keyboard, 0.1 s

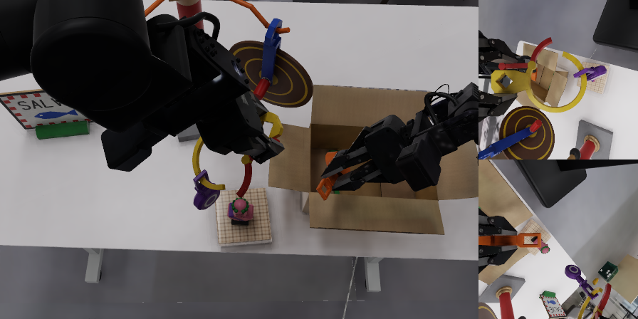R 150 670 268, -72 68 -15, -57 -44 69, 15. L 32 529 272, 49 86 17, -32 0 95, 45. Camera 861, 0 91 40, 100 0 0

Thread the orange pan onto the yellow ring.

R> a11 r2 s2 k3 e2 j2 x15 L> x45
